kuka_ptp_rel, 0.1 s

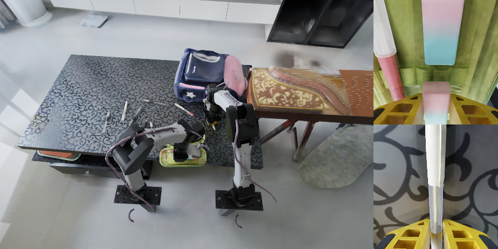R joints 15 127 96 -61 0 -2, 400 -117 14, -2 0 -100, 30 -95 -1, 10. L joints -48 98 60 -60 -5 38, 184 54 37, -3 15 -99, -100 -8 1, 19. Camera -175 -9 936, 52 3 -86, 5 -100 -1

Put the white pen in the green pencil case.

R: PTP_REL {A1 0.00, A2 -0.69, A3 0.72, A4 -0.15, A5 0.06, A6 0.02}
R: GRIP(0.0)
L: PTP_REL {A1 -0.04, A2 -0.61, A3 0.83, A4 -0.27, A5 0.02, A6 -0.02}
L: GRIP(31.3)
